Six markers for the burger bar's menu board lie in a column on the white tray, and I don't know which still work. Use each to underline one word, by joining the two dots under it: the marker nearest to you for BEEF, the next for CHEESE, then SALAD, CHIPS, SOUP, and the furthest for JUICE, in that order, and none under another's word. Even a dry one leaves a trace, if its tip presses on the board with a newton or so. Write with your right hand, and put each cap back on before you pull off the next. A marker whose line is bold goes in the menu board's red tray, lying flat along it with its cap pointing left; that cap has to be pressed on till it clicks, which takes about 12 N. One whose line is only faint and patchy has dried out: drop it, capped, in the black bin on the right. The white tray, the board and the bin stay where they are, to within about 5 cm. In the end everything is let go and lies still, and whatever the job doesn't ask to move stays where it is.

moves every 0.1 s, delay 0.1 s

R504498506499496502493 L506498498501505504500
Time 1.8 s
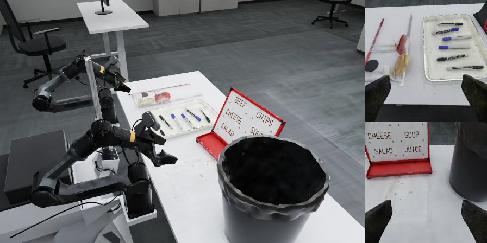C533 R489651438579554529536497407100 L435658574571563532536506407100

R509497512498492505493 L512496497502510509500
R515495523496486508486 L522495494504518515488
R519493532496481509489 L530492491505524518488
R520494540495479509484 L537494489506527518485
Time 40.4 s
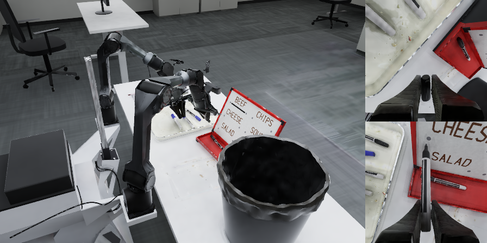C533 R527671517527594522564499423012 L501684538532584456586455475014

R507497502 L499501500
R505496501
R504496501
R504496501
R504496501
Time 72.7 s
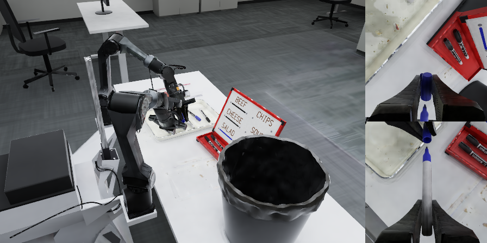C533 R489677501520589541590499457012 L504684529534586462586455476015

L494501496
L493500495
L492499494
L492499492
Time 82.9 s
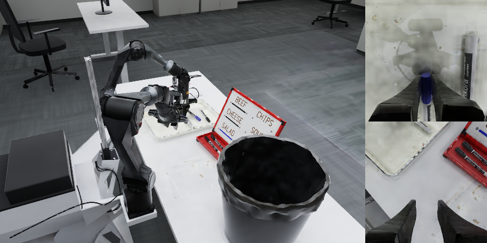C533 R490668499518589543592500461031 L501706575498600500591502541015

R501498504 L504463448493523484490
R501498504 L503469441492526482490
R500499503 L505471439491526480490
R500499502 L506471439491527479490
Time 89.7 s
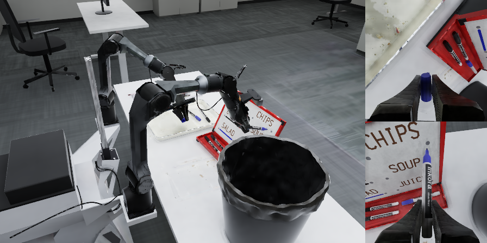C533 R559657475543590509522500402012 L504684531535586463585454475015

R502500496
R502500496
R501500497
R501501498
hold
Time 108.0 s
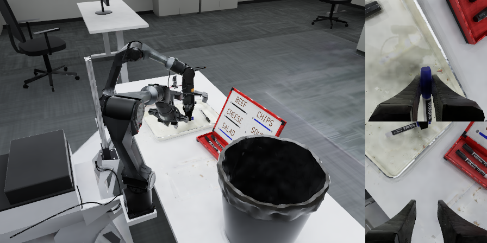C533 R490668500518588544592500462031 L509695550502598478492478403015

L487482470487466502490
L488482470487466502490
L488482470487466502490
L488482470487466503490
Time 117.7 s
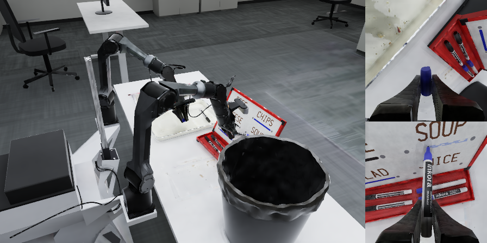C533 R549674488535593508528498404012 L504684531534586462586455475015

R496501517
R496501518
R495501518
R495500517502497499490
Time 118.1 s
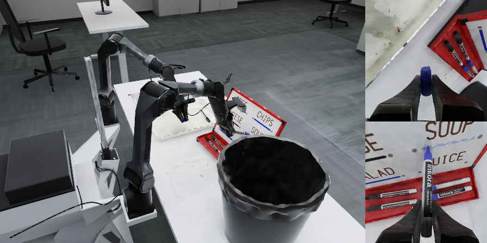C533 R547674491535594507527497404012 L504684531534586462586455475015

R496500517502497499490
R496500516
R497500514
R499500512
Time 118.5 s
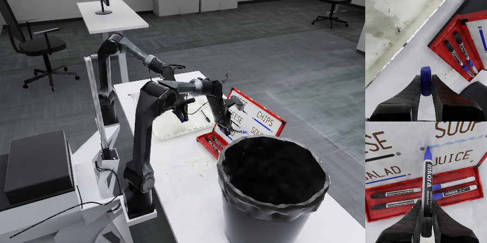C533 R546674494534594508528498404012 L504684531534586462586455475015

R500500509
R500500508
R500501508
R500500500500500500490
R500500500
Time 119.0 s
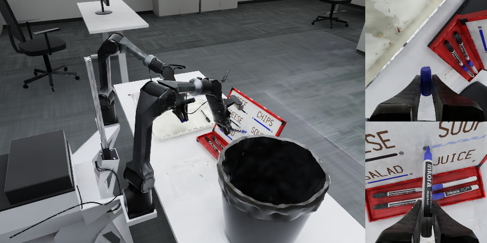C533 R546674495534594508528498404012 L504684531534586462586455475015

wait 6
R490495495
R480491489
R460491486501489499490
R445492485502480498490
R438497489503471497490
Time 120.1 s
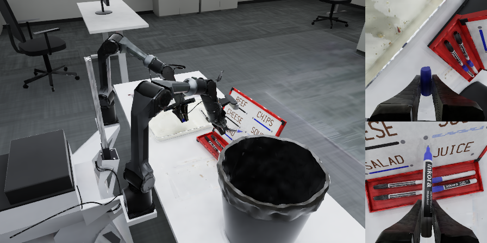C533 R538672492535593510533498406012 L504684531534586462586455475015

R437501494504467497490
R438504496504466497490
R438504497504465497490
R438504496505465497490
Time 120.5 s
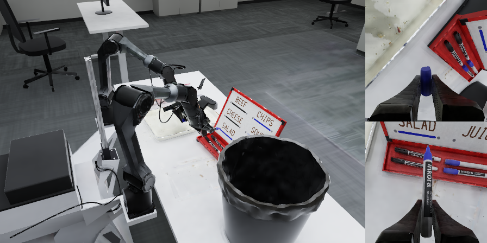C533 R519672490531591525564499423012 L504684531534586462586455475015

R438504496505465497490
R439506502505467498490
R441508508504470498490
R457509520503480499490 L499500498500501501490
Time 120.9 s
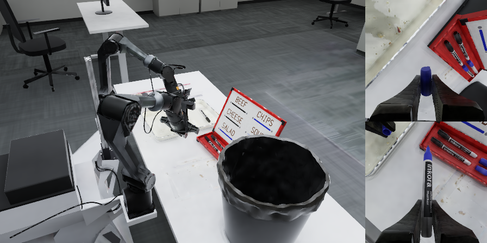C533 R499674490521589540589500454012 L504684531534586462586455475015

R472510528502490499490 L499499496
R489509527 L499499496
R499507523 L499499496
R503504516 L499499496
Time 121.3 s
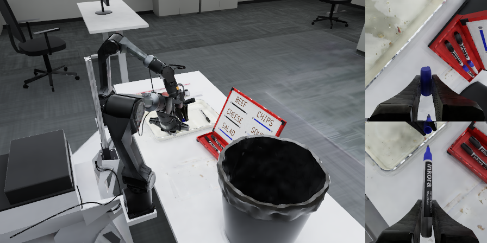C533 R490677499516588544594500466012 L504684531534586462586455476015

R502503511 L499499496
R501502505 L499499497
R500501502 L499499497
L500499498
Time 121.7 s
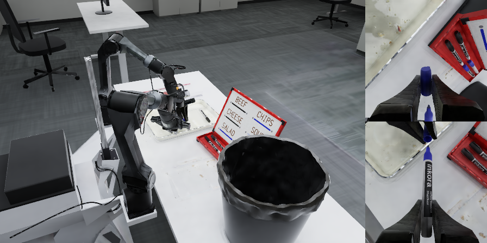C533 R492678502517588544594499466012 L504684530534586462586456475015

L500498498
L500498499
hold
hold
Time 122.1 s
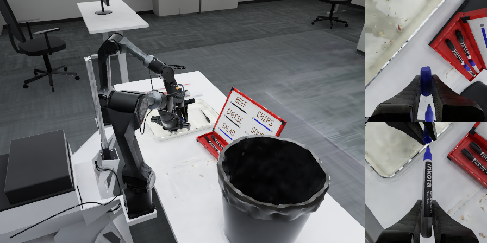C533 R492678502517588544594499466012 L503684530533587462586456475015

hold
L499497500
L498496500
L497496498
L497495495
L497495494
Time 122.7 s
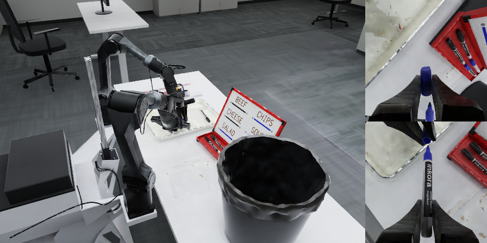C533 R492678502517588545594499466012 L503684529533587462586457475015

L497495494
L497495493
L497495492
L496495489
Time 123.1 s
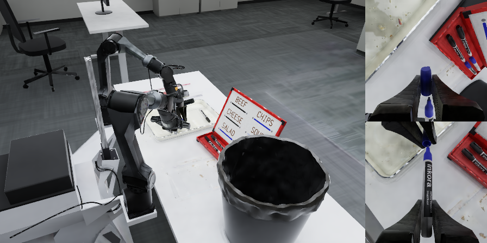C533 R491678502517588545594499466012 L502683528533587463586457475015

R501500500 L495495487
R502500503 L496496488
R503501506 L497496490
R504498508502500500490 L497496491499500500490
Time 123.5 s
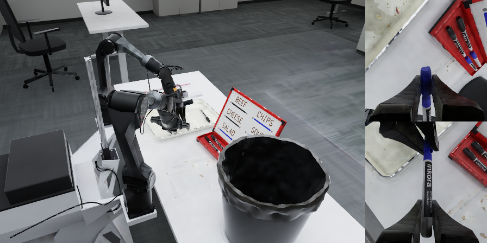C533 R491678502516588544594499466012 L501682523532587462586457474015

R505496510503500499490 L497496492498500501490
R505493511504501499490 L496496492
R505491513505501498490 L494496490497501502490
R506490515507500498490 L493495488497501502490
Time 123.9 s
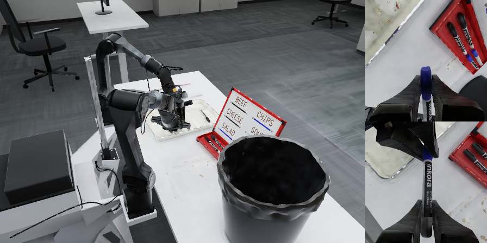C533 R492679503516588544594500466012 L500682522532587462586457474015

R507488517508501498490 L492495485496502502490
R507486520509501497490 L490495482496502503490
R508484521510501497490 L488494480495503503490
R509483523511501496490 L486494477494504504490
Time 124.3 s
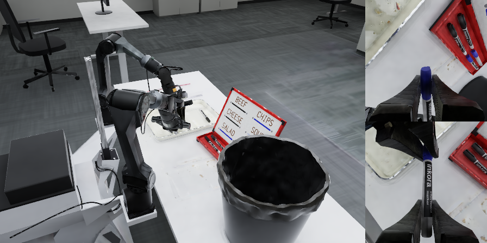C533 R492679504516588544594499466012 L500682522532587462586457474015

R509481525513501496490 L484494474494504505490
R510479528514501496490 L482493472493505505490
R511477529515501495490 L479493469493505506490
R512475531515500495490 L478493467492506506490
R512473532516500494490 L476492466492506507490
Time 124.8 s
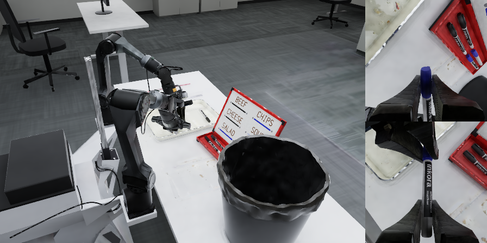C533 R492679504516588545594500466012 L500682522532587462586457474015

R512473532517501494490 L476492466492506507490
R513471534517501494490 L474492464491506508490
R513469536519500494490 L472492461491507508490
R500500500500500500490 L500500500500500500490
hold
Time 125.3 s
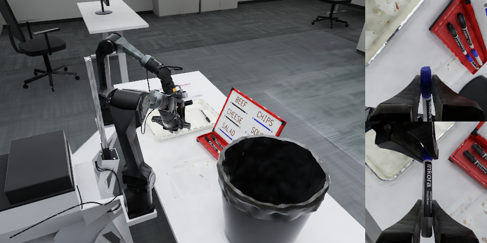C533 R492679504516588545594500466012 L500682522532587462586457473015

R501498503 L498499496
R501497503 L497499495
R501499501501500500490 L499499497499500500522
R500500499499500500490 L501499500500500500522
R498496493 L500494507500500500518
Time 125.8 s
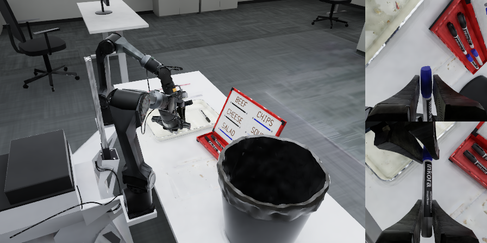C533 R492679504516588545594500466012 L500682522531587462586457473025

R496491487 L500489517
R510474476502506498490 L504487528504507497500
R523461467505512496490 L508487536509515494500
R538451461507518494490 L513495535513524492500
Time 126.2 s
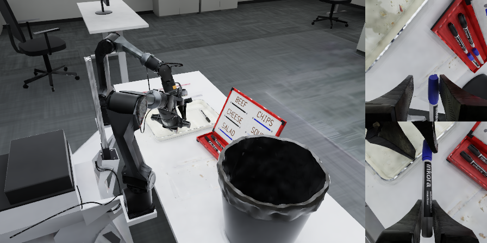C533 R493674502518587547593500464012 L501679525530587461585457470036

R549446459509522494490 L510508533517530494500
R551443461509522493490 L512515529518533494500
R550442463510521492490 L517514528519533492500
R548443461510521492490 L518513527519533491500
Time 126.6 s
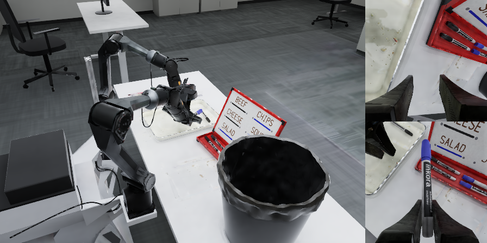C533 R508657490536580549582498442012 L504680533525590465567458438036

R547445458509522493490 L518513528519533491500
R544451451508524493490 L518513528518534492500
R542457445507525493490 L518513529518534493500
R539467436505526494490 L518512529517534493500
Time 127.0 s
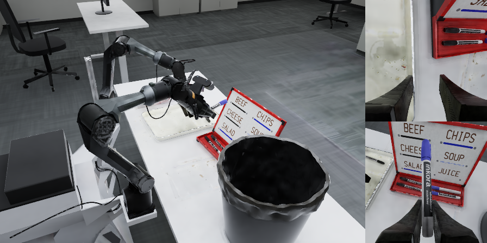C533 R525640475556570544562499422012 L510683540522594473534466412036

R536474432504527494490 L518512529517534494500
R534480429503527495490 L518512528517535494500
R533484427502527496490 L518512528517535495500
R533487427501527497490 L517513528516535497500
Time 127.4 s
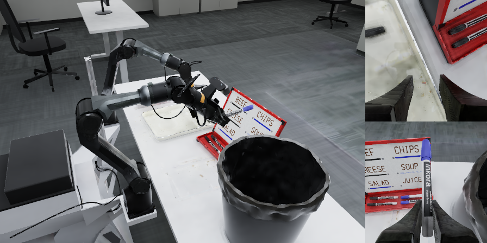C533 R538632453571565526534500406012 L516687547520596480495480402036

R534491427500526498490 L517512529516535498500
R531496436500523499490 L517512529515535499500
R528498443500520499490 L517512529515536499500
R521498457500515499490 L517512529515536500500
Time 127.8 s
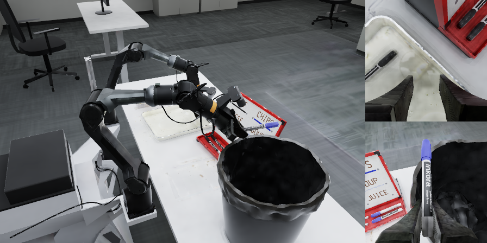C533 R548630429577564504505500400012 L523691553516598487457496410036

R517497465500512499490 L516512529515536500500
R512497476500508499490 L516512529515535501500
R508497483499506499490 L516512530515535501500
R504497490499503499490 L514511527513531501500
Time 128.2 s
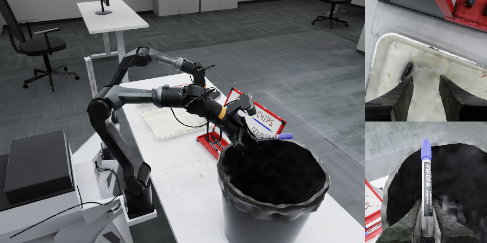C533 R553630419577564495493501400012 L529694560513599495424507435036

R502498494 L512510525512527500500
R501498496499501499534 L509507521509521500500
R501498497499501499534 L507506519508516500500
R501498497499501500526 L505504516505511500500
